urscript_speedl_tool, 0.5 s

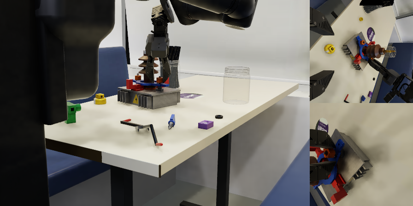R 13 190 1341, 3 86 50, -100 0 6, 32. L -311 93 1375, 79 61 5, 6 0 -100, 84. Camera 297, 0 21 98, 100 0 0

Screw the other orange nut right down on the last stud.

speedl(in_tool([-0.001, -0.010, 0.001, -0.54, 0.01, -0.92]), a=5) # right
rq_move(163) # right
speedl(in_tool([0.000, 0.000, 0.000, 0.00, 0.00, 0.00]), a=5) # left
rq_move(54) # left
